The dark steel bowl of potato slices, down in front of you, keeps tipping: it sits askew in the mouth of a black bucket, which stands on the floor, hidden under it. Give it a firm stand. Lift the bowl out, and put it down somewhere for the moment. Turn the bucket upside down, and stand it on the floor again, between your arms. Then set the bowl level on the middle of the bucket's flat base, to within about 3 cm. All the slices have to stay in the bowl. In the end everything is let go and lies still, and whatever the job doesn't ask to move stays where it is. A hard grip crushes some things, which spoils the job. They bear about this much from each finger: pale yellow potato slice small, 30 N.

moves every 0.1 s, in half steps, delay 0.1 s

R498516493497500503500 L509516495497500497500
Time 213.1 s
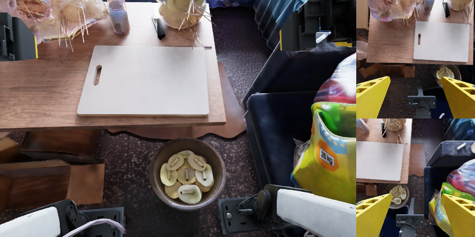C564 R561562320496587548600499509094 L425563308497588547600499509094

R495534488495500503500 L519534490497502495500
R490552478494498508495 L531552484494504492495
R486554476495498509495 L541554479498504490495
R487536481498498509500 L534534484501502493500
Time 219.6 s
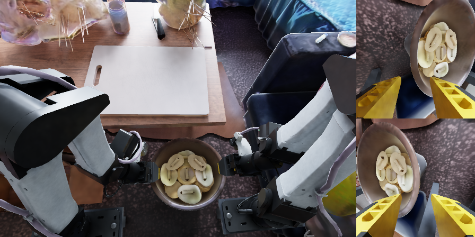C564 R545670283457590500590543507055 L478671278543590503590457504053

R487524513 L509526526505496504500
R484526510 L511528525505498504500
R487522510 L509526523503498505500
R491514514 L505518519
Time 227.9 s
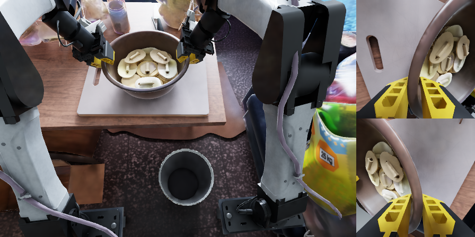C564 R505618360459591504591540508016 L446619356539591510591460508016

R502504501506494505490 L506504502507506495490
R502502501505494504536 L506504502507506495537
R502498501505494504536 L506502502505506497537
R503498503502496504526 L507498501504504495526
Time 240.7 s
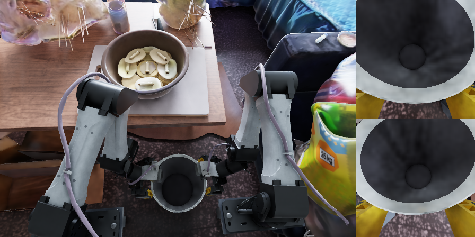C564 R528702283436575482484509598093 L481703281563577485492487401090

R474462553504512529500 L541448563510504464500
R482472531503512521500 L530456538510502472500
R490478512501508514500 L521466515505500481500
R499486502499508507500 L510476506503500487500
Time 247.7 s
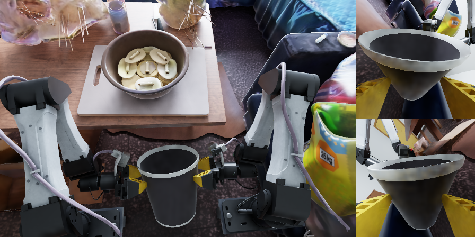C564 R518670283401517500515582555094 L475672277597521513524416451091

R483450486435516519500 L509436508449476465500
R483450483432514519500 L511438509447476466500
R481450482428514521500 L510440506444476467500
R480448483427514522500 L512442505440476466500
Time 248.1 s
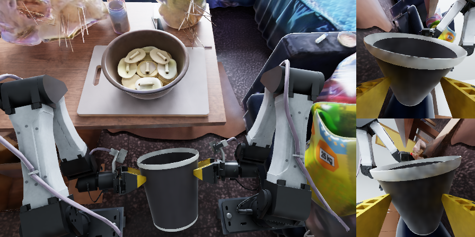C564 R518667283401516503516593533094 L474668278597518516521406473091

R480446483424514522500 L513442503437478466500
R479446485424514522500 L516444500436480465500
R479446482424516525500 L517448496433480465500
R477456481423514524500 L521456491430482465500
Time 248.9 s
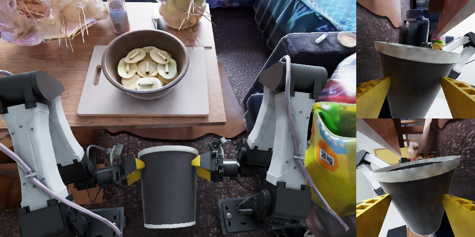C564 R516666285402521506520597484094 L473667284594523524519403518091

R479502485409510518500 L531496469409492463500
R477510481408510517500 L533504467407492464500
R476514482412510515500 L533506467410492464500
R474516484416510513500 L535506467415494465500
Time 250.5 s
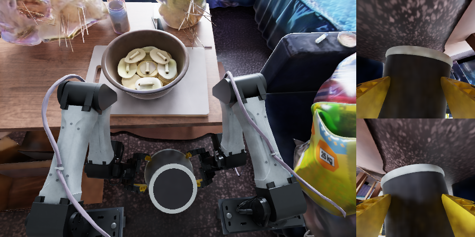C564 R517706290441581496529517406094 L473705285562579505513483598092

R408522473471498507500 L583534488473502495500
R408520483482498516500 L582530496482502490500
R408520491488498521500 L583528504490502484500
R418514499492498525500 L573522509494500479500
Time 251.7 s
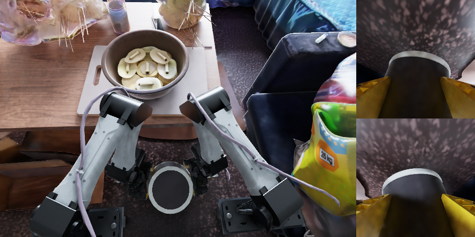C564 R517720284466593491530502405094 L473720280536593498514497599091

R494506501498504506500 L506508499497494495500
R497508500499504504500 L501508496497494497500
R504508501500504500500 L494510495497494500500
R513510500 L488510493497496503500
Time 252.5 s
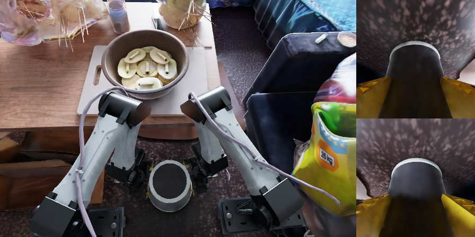C564 R517720285464593491528502404094 L472720281537593498511498599091

R509510495 L491510489
R509510495 L492510488
R509510495 L492510488
R508508496 L492508491
R504506501 L495506496
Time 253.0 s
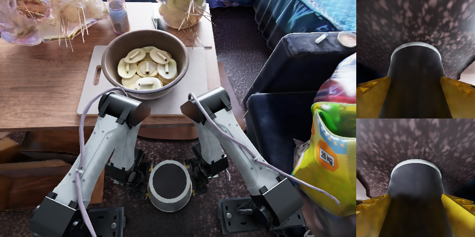C564 R518720284465593491528501404094 L471721279536593497511499599091

R502502504 L499504502
R499502504
R499502504
L502500504
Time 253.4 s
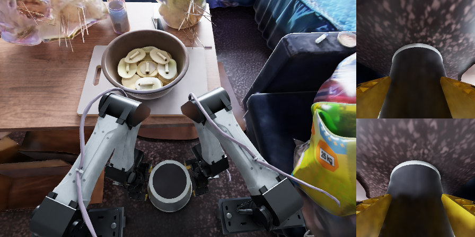C564 R518721284466593491528501404094 L471721279536593497511499599091

hold
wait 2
R503480497500502503500 L498480499500498497500
R508460494499504504500 L494462495500494497500
R514432486495508506500 L487432487498490493500
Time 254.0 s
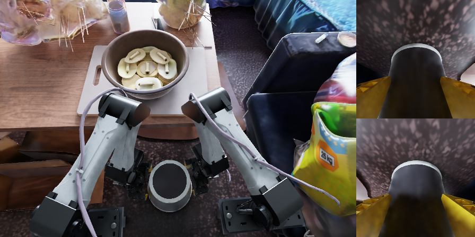C564 R520720283465593492526501403094 L470720279536593497510499600091

R512410492497510510500 L489408488498488490500
R506388502500512516500 L492388494499486486500
R507376498499512520500 L494376492500486482500
R505376494497510519500 L493376489500488482500
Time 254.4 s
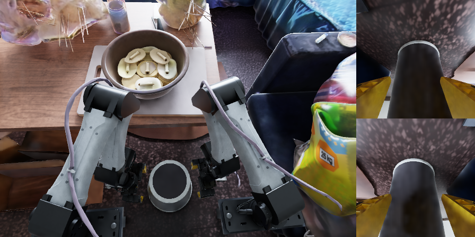C564 R524704281462592492516498401094 L467705276539592499501501600091

R502382494499506517500 L496382489500492484500
R497396497501500514494 L502394494500496487500
R494406501502496510494 L505404497502500488500
R492416501504494508493 L506416499502502491494
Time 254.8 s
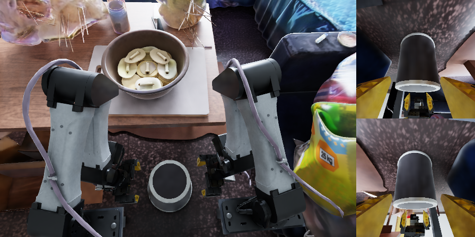C564 R526687281458590493511497401089 L465688275543590500495502600091

R492420504505494509495 L506422499504502493494
R493426502504494508494 L504426501504502493493
R493428502505494507500 L503428500502502494500
R492432504506494508495 L504430501505502494495
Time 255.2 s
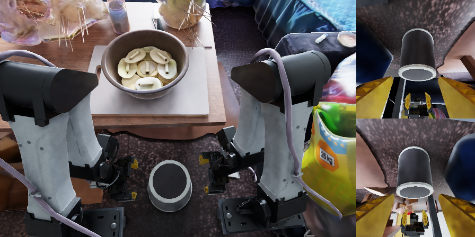C564 R526676281457590492511497401082 L465676275543590499495503600082

R493434505506496508500 L505432504507502495500
R493434505505496507495 L503434503505502494495
R493434505506494505500 L503436503505502494500
R492432509508492506494 L503434505507504495494
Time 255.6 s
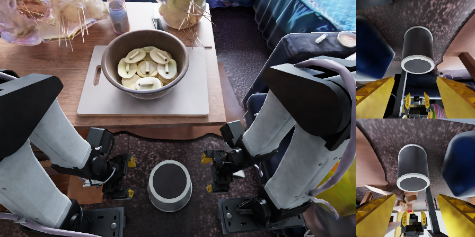C564 R527667280457590491511495401077 L464667275543590499495503600077

R491430514510490506495 L502430510509508495500
R489420525518482507494 L499420523515516494494
R487410541525474508500 L498412540522524495500
R485414552532462509495 L496414554532536496500
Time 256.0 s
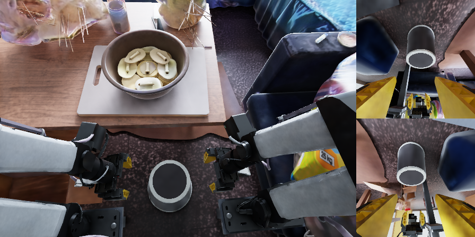C564 R527654280458590489516496401069 L463654274543590496500505600069

R487420557535454508500 L495420559537544497500
R488426552535448505500 L492424553535550498495
R490426549536446504500 L490426549537552500495
R492424550537446505500 L489424551538554501500
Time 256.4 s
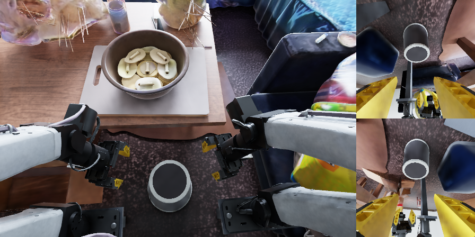C564 R525642286457590491536508407067 L461643281543590498520492598065

R490424549537444505500 L489424551538554501500
R492422550539444504494 L486424551537554502500
R491422548539444504494 L485424550539554504500
R491420548539444504495 L485424550539556504494
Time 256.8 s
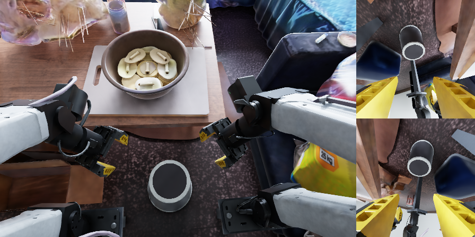C564 R524631292458590492558520421062 L459632287543590500544480588065

R493420546539444504500 L484422547539556504494
R493420546539444504500 L484422547539554504495
R494420545537444502500 L484424544537554505500
R493422546537444502495 L484424544536554504500
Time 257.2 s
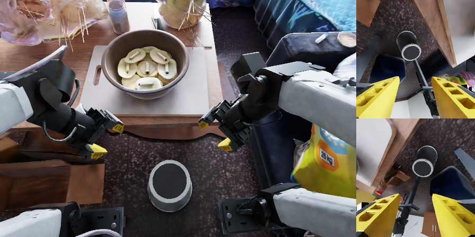C564 R524620299459591495575531441060 L457620294542591503564468570058

R493424546534444503495 L483426546533554504500
R491428555534444503500 L481430557533554504500
R489430566534444503500 L479432569535554505500
R486442577533450501500 L479444579532548506495
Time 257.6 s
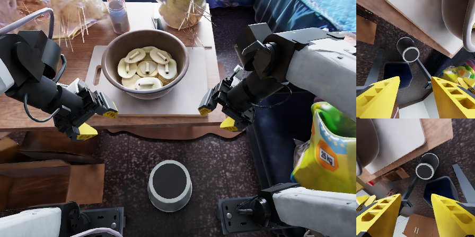C564 R522609307459591499586539466056 L454609302542591505579461547058

R483454580528456500500 L479454581530542504495
R483464570523464501500 L481466570523534504500
R483470570520470501500 L481472570519528503500
R482472574517474501500 L480474577517524501500
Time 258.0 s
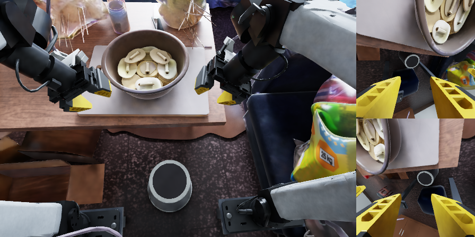C564 R520604320458591502590541486056 L450604315541591508586459529053

R484476572517478501500 L481478576517520501500
R482480574514480502500 L483482577516518500500
R481482576514482502500 L484482578514518502500
R482484568513484500500 L486484569513514500500
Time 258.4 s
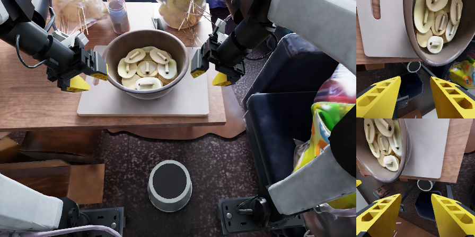C564 R517602334458591504591542496056 L447603329540591511589458518053

R483484567513484500500 L485486571513514500500
R483482570513484500500 L482484571511512499500
R484484557512486502500 L487484559511510499500
R487486549509486502500 L489488551510510498500
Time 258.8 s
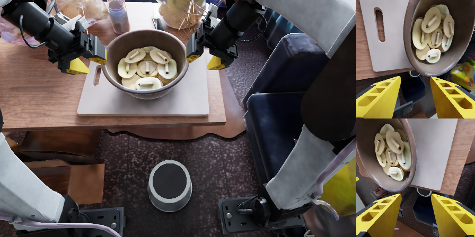C564 R514602345458591506591542503056 L444602340540591512590459512053

R488486542509488502500 L493484546510510498500
R488484545510488503500 L494486547510510498500
R490486531509490502500 L496488536507508498500
R491486526506490502500 L497488529507506498500
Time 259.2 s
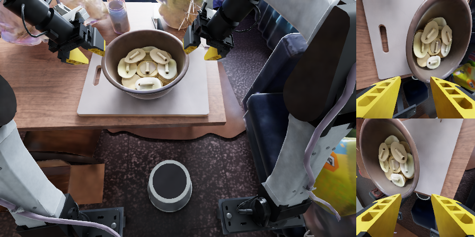C564 R513602352458590507591542507056 L442602347540591513591459508053

R490486521506490502500 L498488524507506498500
R490488521506492502500 L498488522505506497500
R492488519506492502500 L498488522505506497500
R492488516504492501500 L498490522505504497500
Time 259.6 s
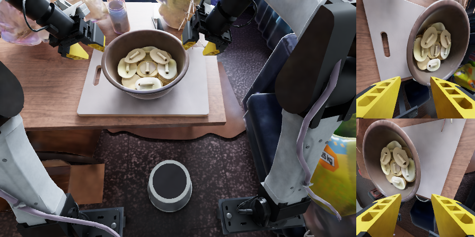C564 R512601355458590508591542509056 L442602350540591514591459506053

R492488516504492501500 L499490520505504497500
R493490515504492501500 L500490518505504497500
R494490510504494501500 L500490513504504495500
R495490503503494503500 L502490507504504495500
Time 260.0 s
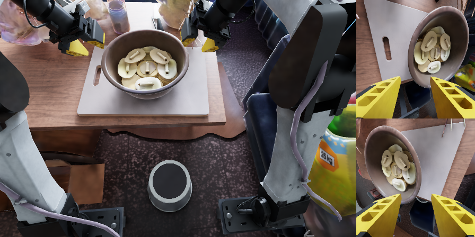C564 R512601358458590508591541510056 L441602353540591514591459504053

R494490501503494503500 L502490504
R494490501503494503500 L505490504
R494490501503494503500 L505490504
R494490501503494503500 L505490504
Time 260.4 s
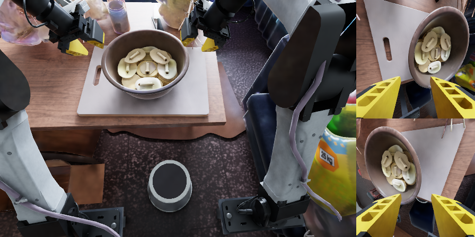C564 R512601358458590508590541511056 L441601353540591514591459503053

R496492499 L503490503
R496496499 L504494501
R496498499
R496498499
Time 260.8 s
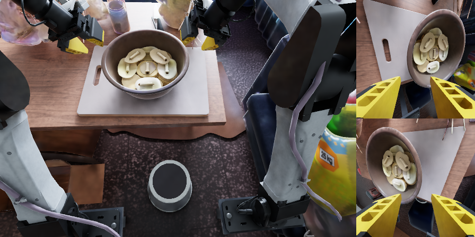C564 R512600359457590508590541513056 L441600354542590515591458502053

hold
hold
hold
hold
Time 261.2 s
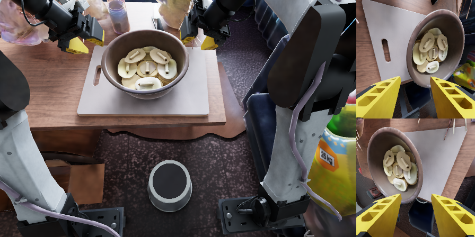C564 R511600358457590508590542513056 L441600354542590515590457502053

hold
R497518497493500499500 L498518499494498501500
R493536496488500498500 L500536497487498500500
R484558497484500500500 L503560500483498502500
R478564498484502500500 L506568502482498500500
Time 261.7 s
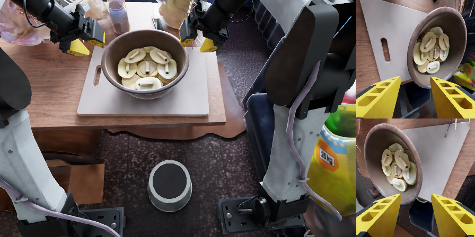C564 R511604359457590504590542511056 L441605354542590511590457504053

R480552499487502500500 L506554502486498501500
R480546499490502499500 L509544505491498505500
R476542498492502501500 L513536506495498506500
R476538501494502501500 L516536506493498505500
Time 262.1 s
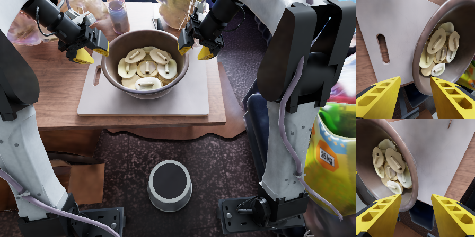C564 R509612360457590500590543510056 L442611355542590508590457506053

R478536498493502502500 L514538499492498504500
R483530496494502501500 L508538496489498504500
R484528494494502501500 L507534495492498504500
R485528493493502499500 L509530495492498504500
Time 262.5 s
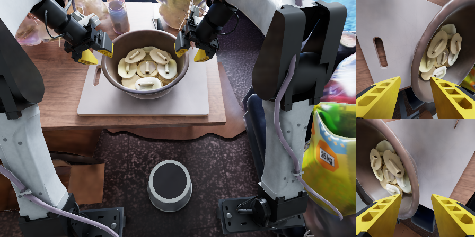C564 R508615361456590500590543510056 L443614356542590507590457506053

R484532492493502499500 L511528496493498505500
R482534493493502499500 L512532495492498504500
R484530494494502501500 L511534496492498504500
R488524490493502499500 L508532491491498505500
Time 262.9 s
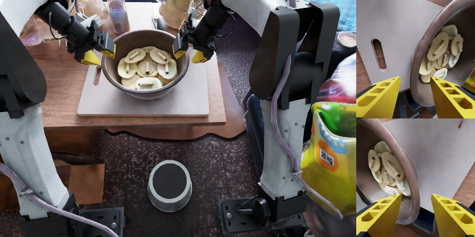C564 R506617362456590499589544510055 L444616358542590507590457506053

R491520489493504499500 L506526490492498504500
R492518488493504499500 L503522490492498504500
R492516488493502499500 L503520490492498504500
R492516488493502499500 L503520490493498505500
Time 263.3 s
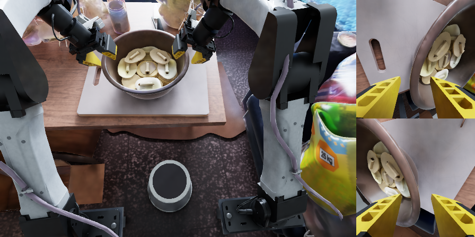C564 R506618362456590499589544509055 L445617358542591506590458506053

R492516488494502498500 L503518490493498505500
R493514489 L504514493495498503500
R495510493 L501504496
R501504498
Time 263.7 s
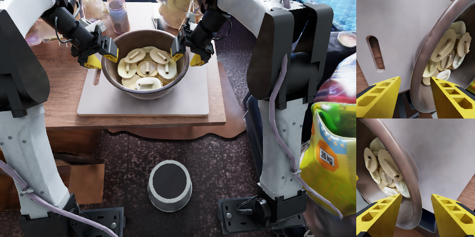C564 R505619360456590497590544507055 L445619357540591504591459508053

hold
hold
hold
hold
R502500501500500500460 L500498500501500498460
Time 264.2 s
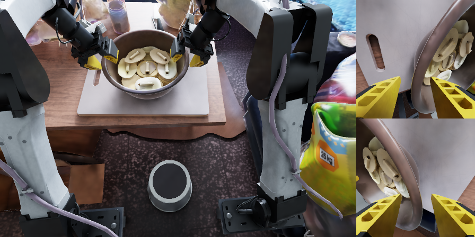C564 R505620360456590497590544507055 L445620356540592504591460509053

R502500501500500500460 L502498501501500498460
R502500501502500501465 L500496500500500500468
R502500501502500501483 L493498499500500503485
R503500500501500498485 L493498499500500503485
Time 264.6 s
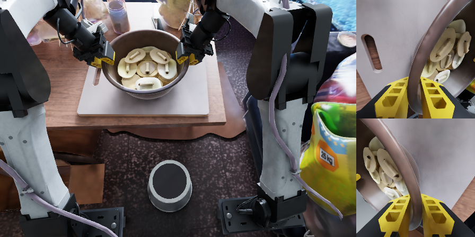C564 R504620360456590497590544507015 L446620356542591504591458508015

R502500501501500498485 L494498501500500503485
R503500500501500498485 L496498499
R503480500504500498490 L497478500504500501490
R502460501508500499490 L497460500507500501490
R504428501514500499490 L497430500513500500490
R504396501520500498490 L497400503520500501490
R510380482521500500490 L503384484523500501490
R513362472530500499490 L509370471528500500490
R520372457530500499490 L513380453528500500490
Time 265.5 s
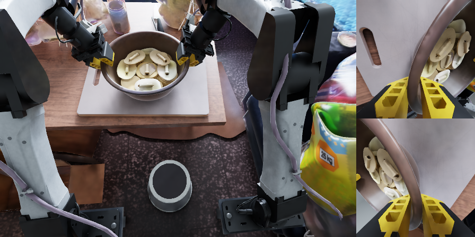C564 R505616356456590494589544506015 L447616352541591502591459509015

R525394448527500499490 L516400446526500501490
R527422439521500497490 L522430440521502500490
R528444429515500497490 L524450431514500499490
R530450426514500496490 L523458428514500499490
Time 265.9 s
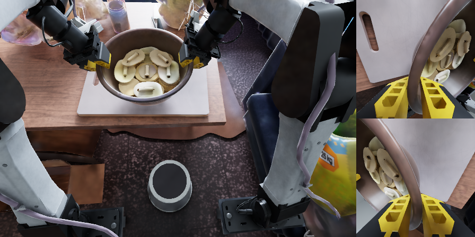C564 R507611344456590497589544507015 L449610340541591505591459508015

R530448426515500497490 L525454427514500499490
R523442451517500498490 L517448452518500500490
R524444452518500500490 L517450452518500500490
R525452445517498498490 L519458446516500500490
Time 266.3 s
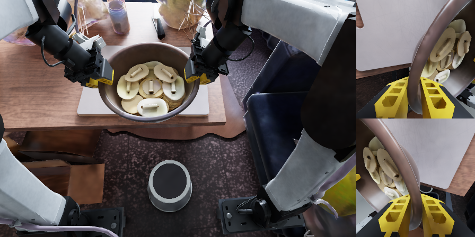C564 R510610333456590496590544507015 L452610329542591503591458508015

R523456441514498499490 L519462443514500499490
R524458440514498499490 L519464440514500499490
R526460438515498497490 L520466439516500500490
R528464432514500499490 L523468436514502499490
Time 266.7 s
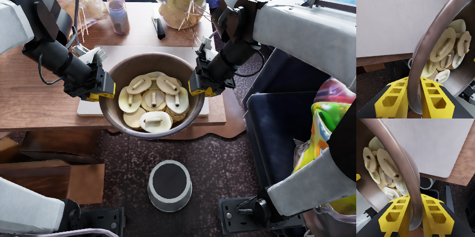C564 R514610320456590495590544507015 L456610316542591502591458509015

R528466429514500499490 L522470433514502499490
R526470431514500499490 L522476433513500500490
R526474431513498497490 L522478430513500500490
R522474455513498497490 L514478455511500499490
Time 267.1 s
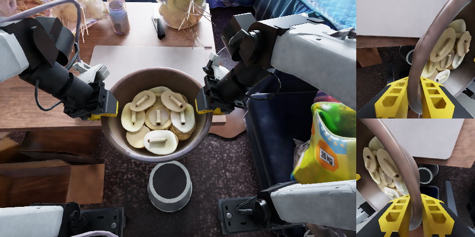C564 R518610306456590495589544506015 L460610302541591502591459508015

R521478453513498497490 L514484455511500499490
R525486442510500498490 L518490444510500498490
R529490428508498496490 L521494429508500499490
R521484453510498498490 L516490453508500499490
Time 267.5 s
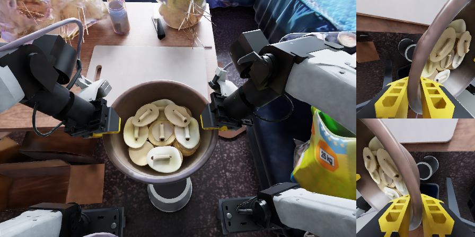C564 R521611295456590495589544506015 L463611291541591502591459509015

R519500461510500498490 L512506461508500499490
R519520459510500498490 L512524461508502499490
R520528454508500496490 L513534453507500498490
R515540466508498496490 L508544465507500498490
